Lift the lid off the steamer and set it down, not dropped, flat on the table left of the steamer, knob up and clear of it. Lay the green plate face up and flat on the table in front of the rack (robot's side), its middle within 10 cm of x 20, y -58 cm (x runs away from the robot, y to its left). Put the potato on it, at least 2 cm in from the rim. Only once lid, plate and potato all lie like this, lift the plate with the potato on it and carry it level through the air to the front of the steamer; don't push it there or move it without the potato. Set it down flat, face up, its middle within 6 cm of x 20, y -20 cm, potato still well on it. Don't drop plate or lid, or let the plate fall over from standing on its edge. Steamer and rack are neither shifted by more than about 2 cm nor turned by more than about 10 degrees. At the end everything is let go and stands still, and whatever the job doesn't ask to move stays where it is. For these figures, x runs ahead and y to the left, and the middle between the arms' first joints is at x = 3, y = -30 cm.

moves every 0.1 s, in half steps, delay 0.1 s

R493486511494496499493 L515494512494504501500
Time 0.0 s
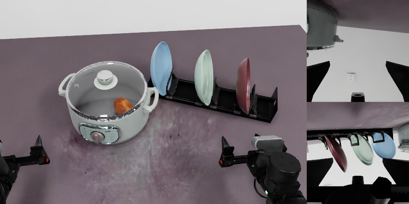C550 R561668354478525594403486481105 L411658344495522597401510492106

R487470525488494499493 L527490525488508503500
R472430549482486500477 L551470548481514508495
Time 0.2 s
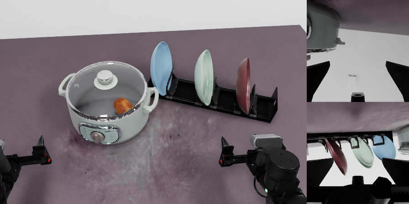C550 R561668355477533592403485481099 L415659346499528596401509496106

R462404566478482500480 L567458566477518509495
R455396579470478499468 L582452580471522511493
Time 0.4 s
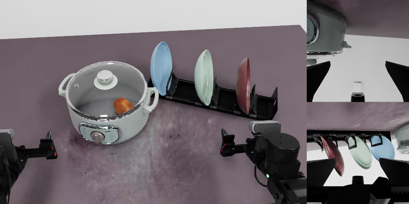C550 R557659362473540588404483478081 L422656352504537593400506502102

R453404579462476496477 L585456584466522512495
R446434585458474497467 L589460582462524514494
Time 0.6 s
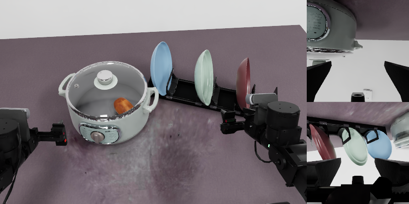C550 R553648370467549581405481473060 L430651361510547588401503510098

R440460590458474497478 L590468578460526514500
R440506590472482497489 L590470576458528513493
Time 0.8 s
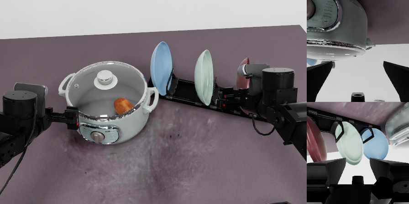C550 R548644380462560570408478469039 L439647369515558580401501517095

R442532588488492499500 L592474575456528515495
R458540566 L587478570458528515494
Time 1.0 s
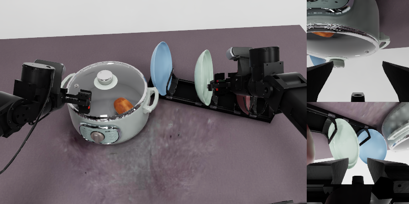C550 R543646386460564566409477467039 L446644376518565573403500524091

R474524553 L580482561460526514500
R489506531 L558490541469520511500
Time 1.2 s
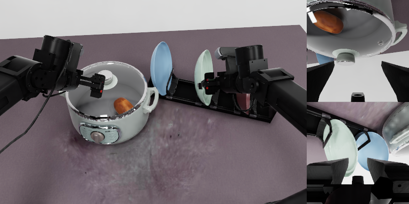C550 R539651392460565564409477466039 L457640385522576561406500534087

R494498515 L538498524475516509500
R497494508 L517504508485510506500
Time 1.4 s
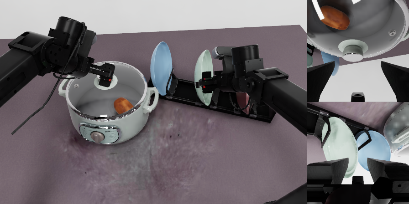C550 R539652393460565565409477466039 L461638388523581554407501538087

R499494506 L504508498491504505500
R499494506 L500508496
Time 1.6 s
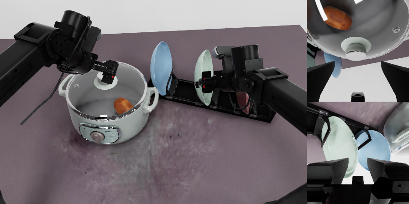C550 R539652393460565565409477466039 L461639388523583552408501539087

R499496506 L500506500
R500498504 L500506502
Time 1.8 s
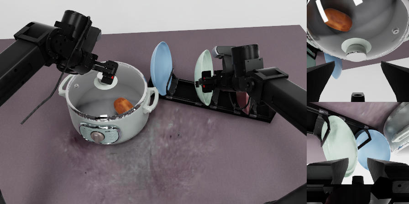C550 R539651393460564565409477466039 L462639388523583551408501539087

L500506502
L500504502
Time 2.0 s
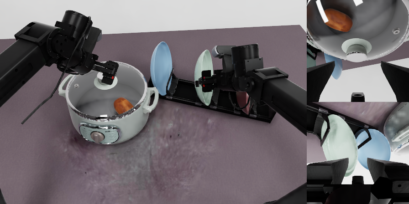C550 R539651394460564565409477466039 L462639388522583551408501539087

hold
hold
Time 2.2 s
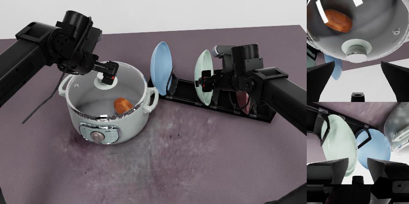C550 R539651394460564565409477466039 L462639388522583551408501540087

hold
R493506509 L505514507
R486514519 L511526513
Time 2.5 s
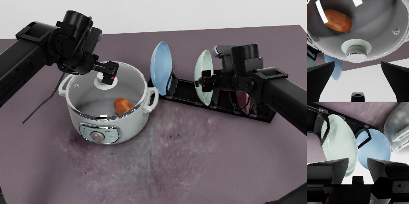C550 R538651394460564566409477467039 L462640389522583551408500540087

R481520524 L516538520
R481522526 L518542522
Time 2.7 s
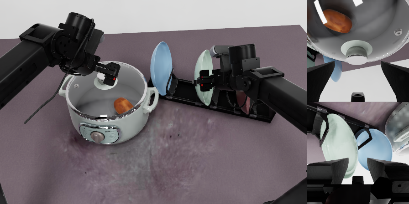C550 R537653396460564565409477467039 L463642390522584550408500540087

R483518524 L514534522
R488516521 L510526519
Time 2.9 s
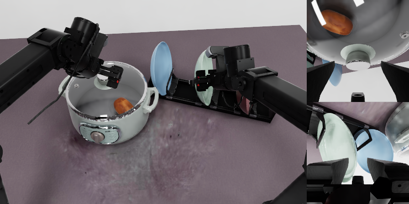C550 R535656399460564565409477466039 L464647392522584550408500540087

R493506511 L505514513
R498502504 L501508506
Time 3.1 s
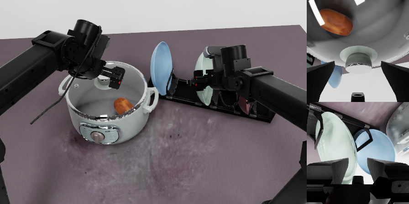C550 R534657400460564565409477467039 L465648393522584550408500540087

R498498500500500500461 L502502502500500498460
R498500500500500500461 L502502500500500498460
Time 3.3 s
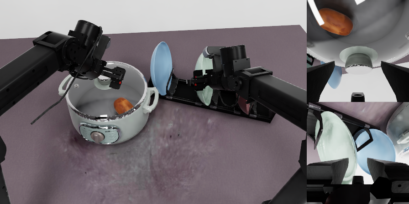C550 R534657400460564566409477467024 L465648393522584550408500540074

R498500500500500500476 L502502500500500498460
R496500498 L502502500500500498460
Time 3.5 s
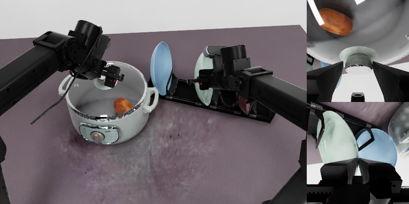C550 R535657401461564566408478467004 L465649393522583551408500540048

R494500497 L502500500500500498460
R494500497 L502500500500500498460
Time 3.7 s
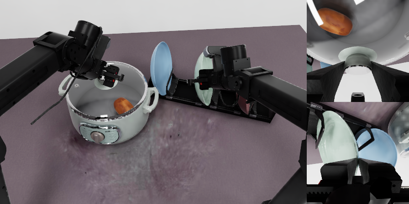C550 R535657401461564566408478467004 L465649393522583551408500540048

R496500498 L502500500500500498460
R496500498
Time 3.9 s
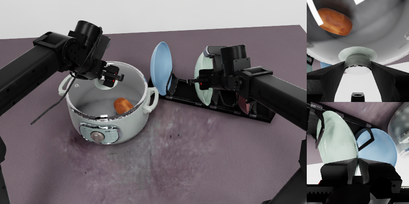C550 R535657401461564566408478467004 L465649393522583551408500540048

R496500498
R496500498
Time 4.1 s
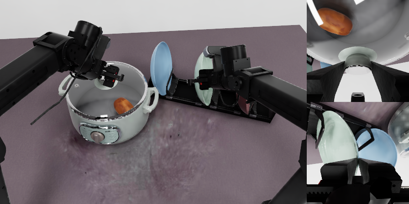C550 R535657401461564566408478467004 L465649393522583551408500540048

R496500498
R496500498
R496500498
R496500498
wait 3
R496484496510496497497 L502482498
R497468492521492494497 L502464498
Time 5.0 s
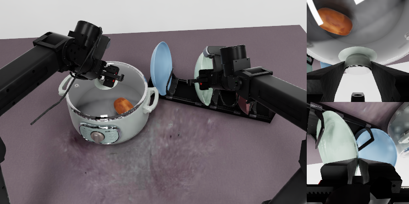C550 R534657400460564566408478466004 L465648393522583551408500540048

R497440488538486486497 L490438497
R509416493553486480497 L478414496
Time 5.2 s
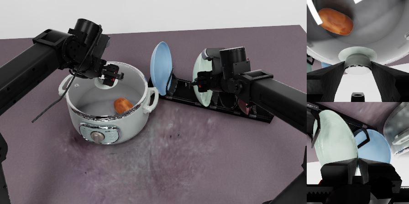C550 R532654396457560567411481459004 L465646392523585547408502540048

R510420467555486472497 L434430493508492503490
R511440439550490465497 L392460492509484505490
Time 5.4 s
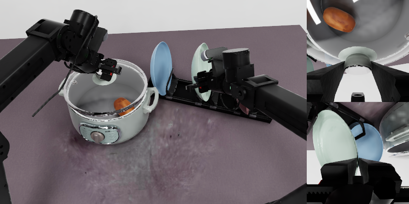C550 R531647393454551573413493450004 L463640391525584547408505540048

R508470406541492458497 L361486486507478507490
R510486392535492456497 L360486488509480505490
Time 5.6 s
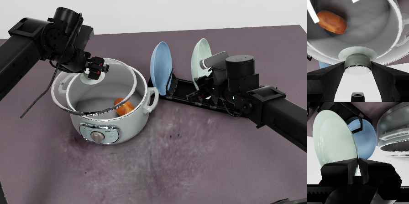C550 R529644382454547576417508445004 L449641389519586547405504532048

R515496397521504452497 L370480490514484504490
R518502407510516449497 L374478490514486504490
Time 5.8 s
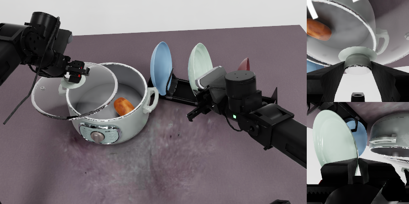C550 R527644370456547576422522441004 L436642387516586548404504526048

R527512417500530446497 L372480490514484504490
R535518419494538443497 L370484490511484505490
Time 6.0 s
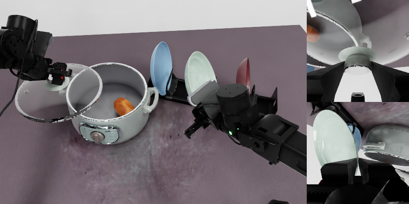C550 R526647360466555576426534442004 L424643385514586549402504520048

R539526424494544445497 L370484490511486505490
R540536428494544445497 L373484488511486507490
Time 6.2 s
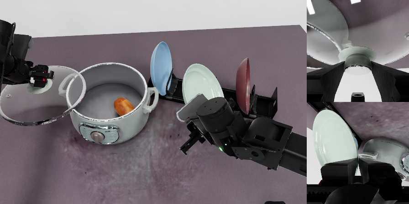C550 R526650350481563575428544446004 L412644383511586550401505514048

R541546436490540447497 L375490486511486507490
R540546444485536450497 L377498486511486507490
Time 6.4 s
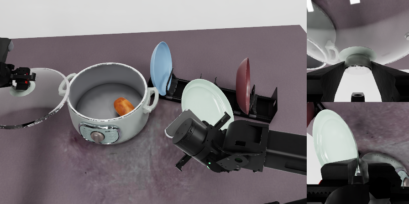C550 R527657342499571571432552447004 L399645381508586551400504508048

R536552450485534452497 L400528493509490507490
R530558449483530452497 L424552498509496507490
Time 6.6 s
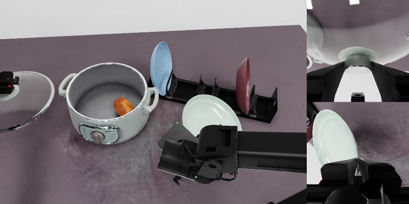C550 R529664335516576563435557449004 L388649379504585552400504501048

R524566448481526452497 L461574506509502505490
R521566452481522452497 L482580514509504505490
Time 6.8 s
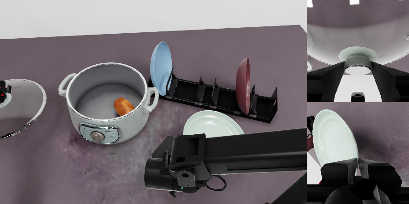C550 R530670330528578556438559448004 L385656378504586551400504501048

R519556470490514465497 L492582519511504507490
R518548486499508476497 L492580521511504507490
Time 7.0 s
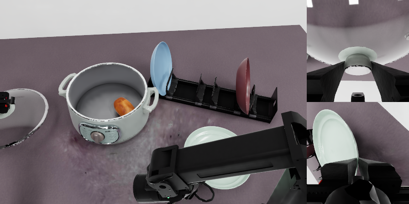C550 R530678324541579546442562447004 L385666377505586551400505501048

R514542504506500485497 L492564521511502507490
R513544510509498489497 L492546521511502507490
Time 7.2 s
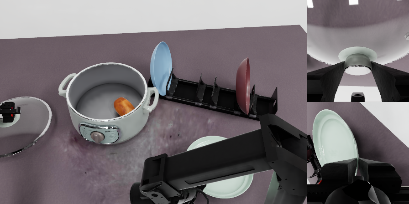C550 R531685320547578541443562446004 L385679377505586551400505501048

R512530517511496493497 L492522521511502507490
R512518519511496491497 L494514519509502507490
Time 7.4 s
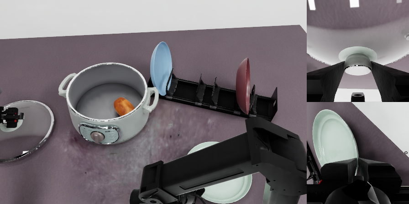C550 R531690320547578541443562446004 L384682379504584554400503502048

R511502523511496491497 L497508508
R510498521509496493497 L502504504
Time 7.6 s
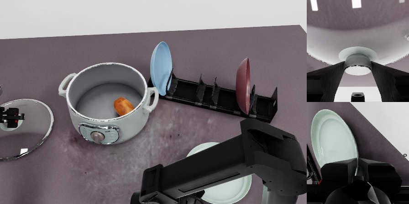C550 R531691320547577543445564446004 L383682380502583556400501502048

R508498517507498495497
R508498517507498495497
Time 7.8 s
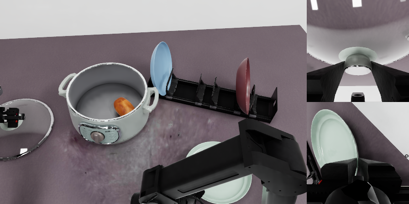C550 R532691320547577543445564446004 L383682380502583556400501502048

R508498517507498495497
R508498517507498495497
R508498517507498495497
R508498517507498495497
R508498517507498495517 L500502498498500500540
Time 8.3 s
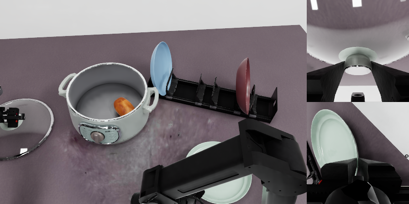C550 R532691320547577543445564446004 L383682380502583556400501502048

R508498517507498495517 L500502498498500500540
R508496517507498495513 L498500498498500502540
